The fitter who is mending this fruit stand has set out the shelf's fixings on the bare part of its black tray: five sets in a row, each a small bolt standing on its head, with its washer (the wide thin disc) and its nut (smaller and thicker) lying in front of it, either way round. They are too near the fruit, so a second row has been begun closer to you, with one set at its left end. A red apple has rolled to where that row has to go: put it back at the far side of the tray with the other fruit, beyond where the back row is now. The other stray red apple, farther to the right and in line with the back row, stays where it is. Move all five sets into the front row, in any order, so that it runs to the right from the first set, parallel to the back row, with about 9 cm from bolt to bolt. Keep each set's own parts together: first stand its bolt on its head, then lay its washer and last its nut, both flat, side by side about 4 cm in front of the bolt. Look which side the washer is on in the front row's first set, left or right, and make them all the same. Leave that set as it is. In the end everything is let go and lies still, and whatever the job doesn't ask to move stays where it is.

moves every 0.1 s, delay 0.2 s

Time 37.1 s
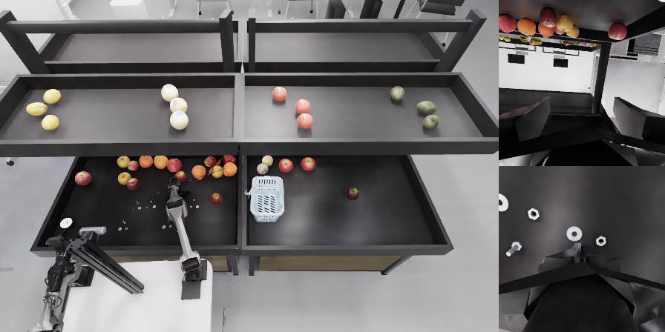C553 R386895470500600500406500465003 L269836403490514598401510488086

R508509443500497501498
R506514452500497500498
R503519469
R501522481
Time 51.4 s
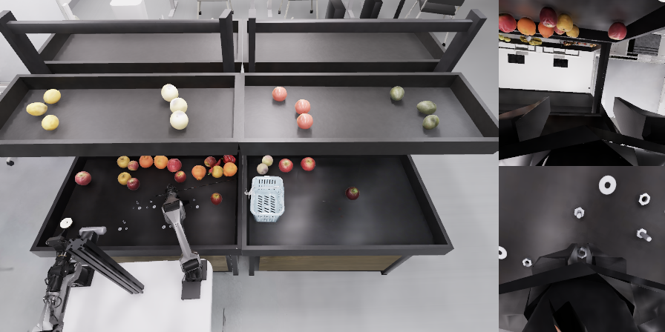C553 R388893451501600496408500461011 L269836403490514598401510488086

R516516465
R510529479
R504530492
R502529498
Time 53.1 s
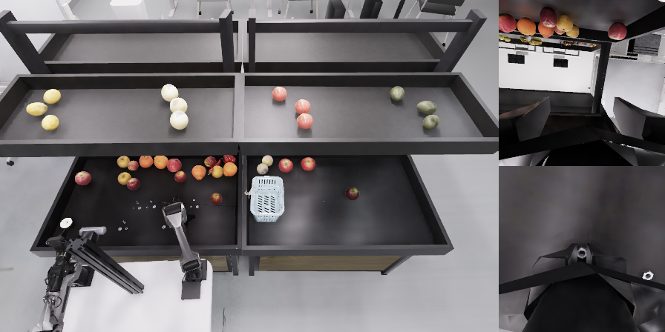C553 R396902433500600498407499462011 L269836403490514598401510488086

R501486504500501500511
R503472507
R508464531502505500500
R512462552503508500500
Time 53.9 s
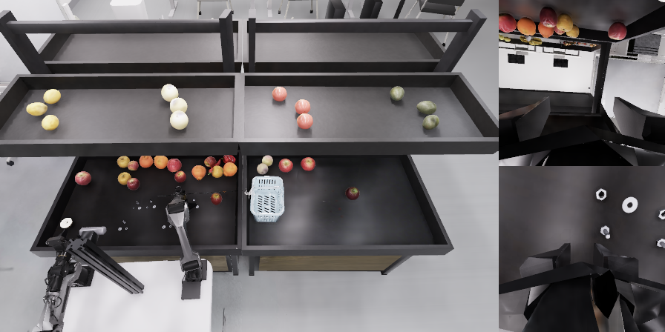C553 R398891452498600502404499471027 L269836403490514598401510488086

R516484555501507499500
R514486548501506499500
R510493531501504498500
R507498518502502498500
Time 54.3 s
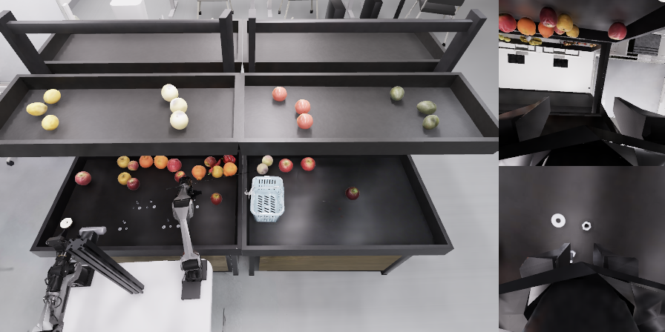C553 R403890474498600503402498480027 L269836403490514598401510488086

R504495508
R502489506
R501484507503501500500
R501482507504501500500
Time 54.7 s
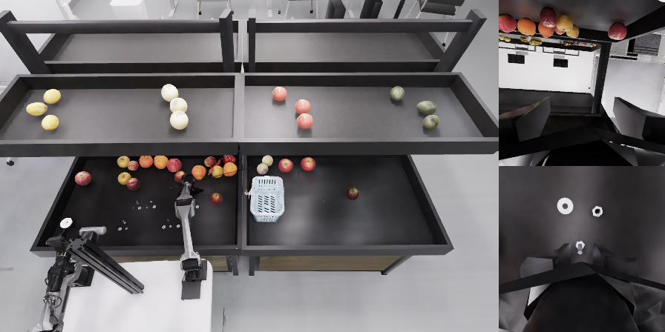C553 R405894478499600501402499481027 L269836403490514598401510488086

R501482506504501499500
R501482505503501499500
R501484504503501500500
R500487503
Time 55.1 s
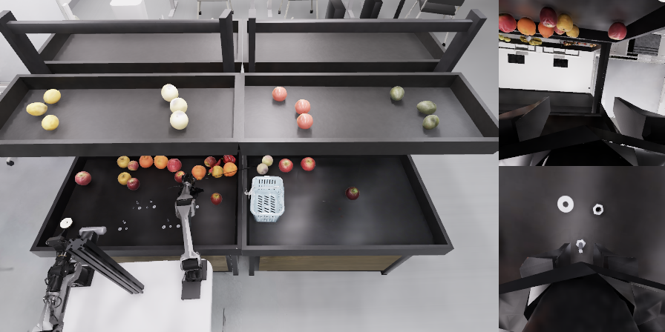C553 R405893479499600502402499482027 L269836403490514598401510488086

R500492502
R500497500
hold
hold
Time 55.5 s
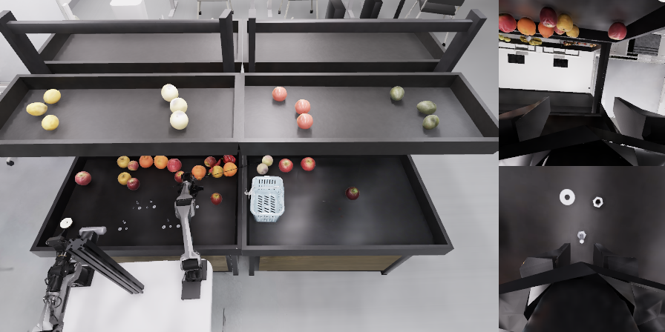C553 R405890480499600504402500482027 L269836403490514598401510488086

R500511500498500499500
R500522501497500499500
R500528501496500499500
R500531499496500499500
R500526498497499500500
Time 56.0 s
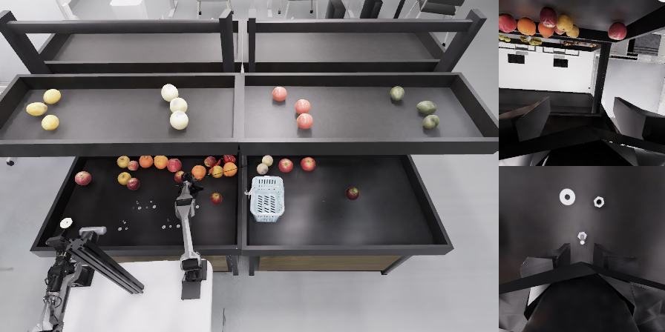C553 R405892481500600503401500483027 L269836403490514598401510488086

R500520499498499500500
R499512502
R499507503
R499504503
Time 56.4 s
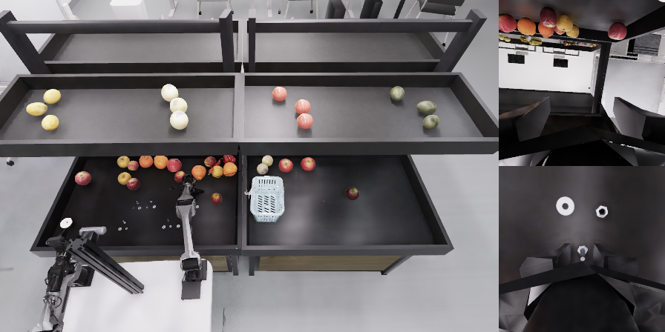C553 R405900479500600498401500483027 L269836403490514598401510488086

R499504502
R499504502
R499504502
R500503502
R500502501
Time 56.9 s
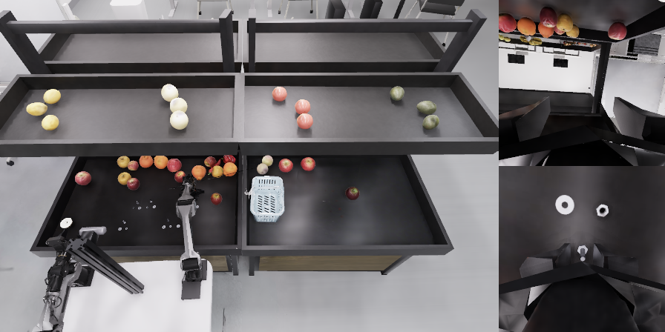C553 R405900480500600499401500483028 L269836403490514598401510488086

hold
hold
hold
R500500500500500500472
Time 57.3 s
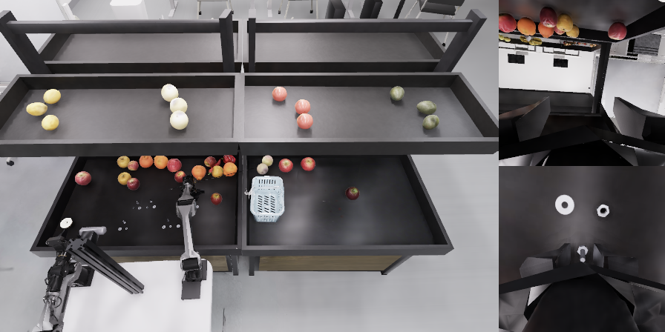C553 R405901480500600498402500482028 L269836403490514598401510488086

R500500500500500500472
R500500500500500500486
hold
hold
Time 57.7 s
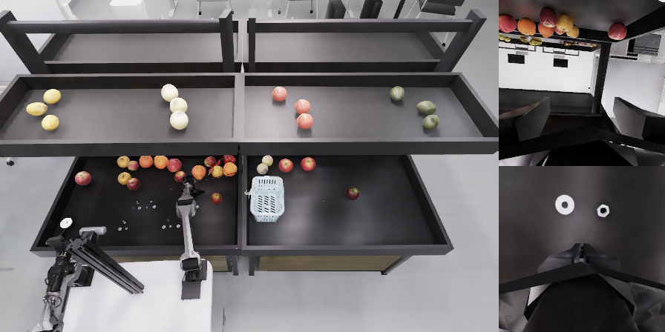C553 R405901480500600498402500482003 L269836403490514598401510488086

hold
R501489492
R503477485
R507479461499501500498
R511484443
R513495432
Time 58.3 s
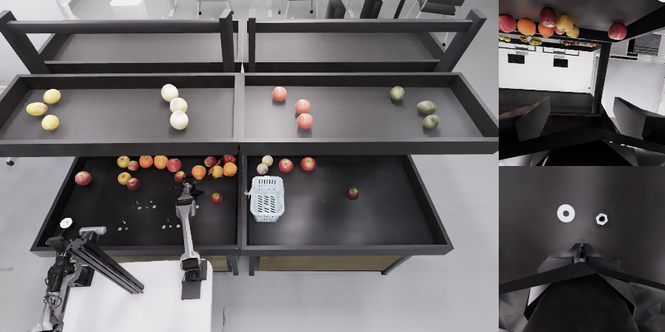C553 R406898476501600498402500482003 L269836403490514598401510488086

R513503431500502500498
R511509441
R509513450
R506518468
